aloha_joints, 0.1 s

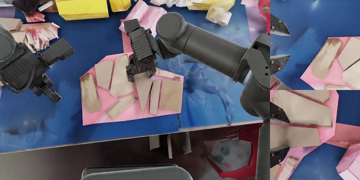R joints -83 -19 97 -70 -156 51 -66, 456 -37 31, 0 0 -100, 28 -96 0, 56. L joints -109 55 -109 -109 116 82 21, 366 261 114, 0 0 -100, -74 -67 0, 48. Camera 149 1 854, 29 -1 -96, 0 -100 1
[-1.908, 0.964, -1.894, -1.895, 2.030, 1.430, 0.360, 0.44, -1.457, -0.340, 1.695, -1.216, -2.717, 0.895, -1.159, 0.52]

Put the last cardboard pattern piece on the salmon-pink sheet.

[-1.908, 0.967, -1.895, -1.897, 2.025, 1.429, 0.357, 0.46, -1.453, -0.336, 1.697, -1.210, -2.709, 0.896, -1.152, 0.42]
